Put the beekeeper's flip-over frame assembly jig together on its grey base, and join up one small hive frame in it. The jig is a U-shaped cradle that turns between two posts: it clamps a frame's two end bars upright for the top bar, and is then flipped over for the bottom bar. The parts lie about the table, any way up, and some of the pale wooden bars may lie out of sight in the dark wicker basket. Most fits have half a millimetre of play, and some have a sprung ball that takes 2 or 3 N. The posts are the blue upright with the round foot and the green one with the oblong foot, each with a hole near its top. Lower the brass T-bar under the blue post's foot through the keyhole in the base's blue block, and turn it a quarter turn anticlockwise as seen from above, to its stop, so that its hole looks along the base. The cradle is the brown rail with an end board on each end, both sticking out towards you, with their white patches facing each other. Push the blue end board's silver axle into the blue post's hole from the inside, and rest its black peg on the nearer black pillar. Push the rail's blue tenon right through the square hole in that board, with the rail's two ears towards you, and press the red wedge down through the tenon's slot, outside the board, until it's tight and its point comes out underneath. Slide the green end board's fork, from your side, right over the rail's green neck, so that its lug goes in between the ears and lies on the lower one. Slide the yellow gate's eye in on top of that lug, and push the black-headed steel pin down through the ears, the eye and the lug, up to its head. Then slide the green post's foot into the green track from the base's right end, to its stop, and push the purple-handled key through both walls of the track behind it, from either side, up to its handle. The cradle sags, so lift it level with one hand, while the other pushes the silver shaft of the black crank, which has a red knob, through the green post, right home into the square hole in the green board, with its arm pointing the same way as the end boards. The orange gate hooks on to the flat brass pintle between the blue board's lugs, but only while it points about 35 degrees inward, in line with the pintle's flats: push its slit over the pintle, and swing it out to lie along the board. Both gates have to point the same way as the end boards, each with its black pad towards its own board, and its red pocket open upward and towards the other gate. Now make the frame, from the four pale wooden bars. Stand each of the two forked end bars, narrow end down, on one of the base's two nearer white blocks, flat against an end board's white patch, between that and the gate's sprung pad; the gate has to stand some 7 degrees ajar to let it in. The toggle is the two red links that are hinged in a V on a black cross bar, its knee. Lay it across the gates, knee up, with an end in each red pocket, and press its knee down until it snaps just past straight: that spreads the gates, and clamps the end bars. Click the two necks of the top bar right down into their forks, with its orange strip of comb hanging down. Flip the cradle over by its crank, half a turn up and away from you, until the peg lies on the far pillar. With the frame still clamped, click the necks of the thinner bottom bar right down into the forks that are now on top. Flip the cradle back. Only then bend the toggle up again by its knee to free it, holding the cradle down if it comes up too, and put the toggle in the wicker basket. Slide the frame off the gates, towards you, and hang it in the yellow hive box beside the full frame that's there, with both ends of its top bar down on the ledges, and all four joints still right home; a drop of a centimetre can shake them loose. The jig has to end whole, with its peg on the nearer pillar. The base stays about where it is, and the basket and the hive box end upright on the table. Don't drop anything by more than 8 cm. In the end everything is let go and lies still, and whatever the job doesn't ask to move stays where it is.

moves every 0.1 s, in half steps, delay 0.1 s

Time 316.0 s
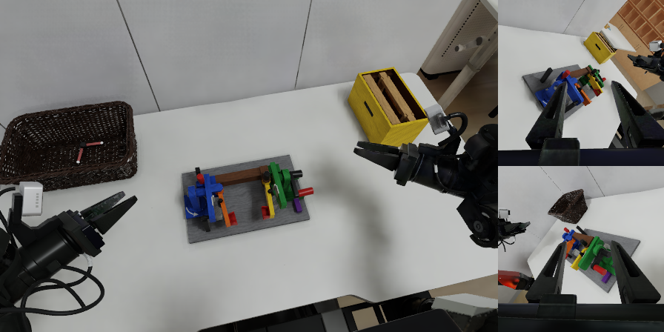C560 R549613329413513547545560566049 L452611305566516574565439455050

hold
hold
